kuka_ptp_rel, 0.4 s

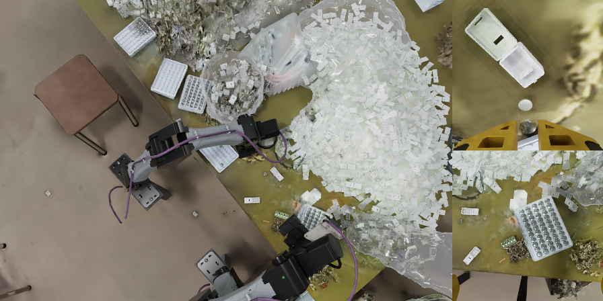R joints -13 76 99 -83 -7 -11, 276 -272 321, 51 1 -86, 1 -100 -1, 93. L joints -26 123 92 -60 0 4, 364 53 36, 0 0 -100, -49 -87 0, 9. Camera 136 -95 1357, 13 14 -98, 73 -69 0

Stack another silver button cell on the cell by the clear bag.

L: PTP_REL {A1 0.12, A2 1.99, A3 -1.05, A4 2.17, A5 -0.26, A6 0.52}
L: GRIP(4.6)
